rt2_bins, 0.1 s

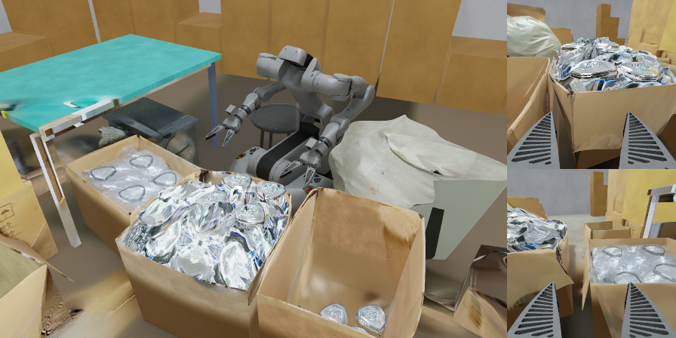R 334 -249 532, 93 3 -38, 2 -100 -2, 119. L 335 266 532, 93 1 -38, 0 -100 -1, 119. Camera 1476 1079 1552, -61 -56 -56, -68 73 0

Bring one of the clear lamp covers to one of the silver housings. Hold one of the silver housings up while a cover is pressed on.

0 128 128 128 128 128 128 2 128 128 128 128 128 128 2
